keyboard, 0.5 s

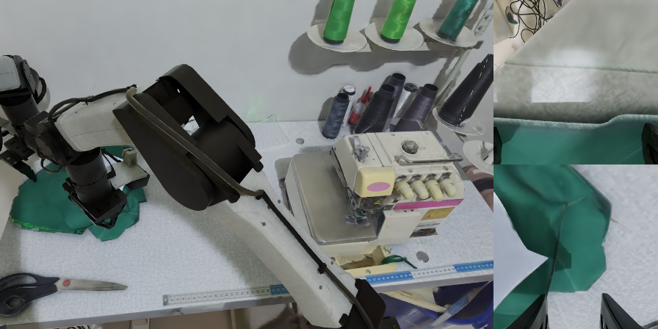R -230 601 371, -4 100 1, 77 4 -64, 36. L -402 634 527, 0 100 0, 51 0 86, 93. Camera 654, 6 75 66, 100 -8 0

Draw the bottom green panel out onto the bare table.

R> f12 x1
